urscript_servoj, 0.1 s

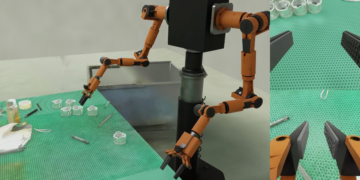R joints 98 -67 -77 -85 25 60 -7, 489 -529 176, 61 -8 -79, -15 -99 -2, 26. L joints -80 -88 105 -100 17 44 -21, 559 392 174, 75 0 -67, -1 -100 -1, 72. Torso joints 139. Base. Camera 1274 1104 913, -57 -75 -34, -80 60 0
servoj([1.7052, -1.1731, -1.3373, -1.4790, 0.4448, 1.0484, -0.1135]) # right
rq_move(164) # right
servoj([-1.4031, -1.5396, 1.8251, -1.7523, 0.2888, 0.7762, -0.3603]) # left
rq_move(2) # left
set_torso([0.139])
set_base([0.000, 0.000, 0.0000])

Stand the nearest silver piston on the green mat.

servoj([1.6653, -1.1304, -1.2970, -1.4739, 0.4786, 1.0908, -0.1093]) # right
rq_move(157) # right
set_base([0.000, 0.000, -0.0004])
